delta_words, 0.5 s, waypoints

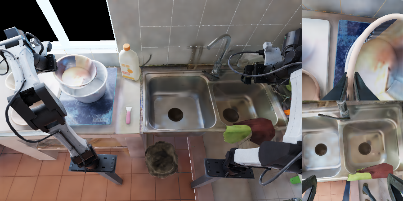R 402 522 417, 2 88 47, 100 -1 -3, 98. L -451 598 543, 3 88 47, 99 -9 10, 10. Camera 1011, 0 85 52, 100 1 0

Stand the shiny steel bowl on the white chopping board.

R right 0 L right 23 up 9 near 4 cw 2 tipright 12 close 10
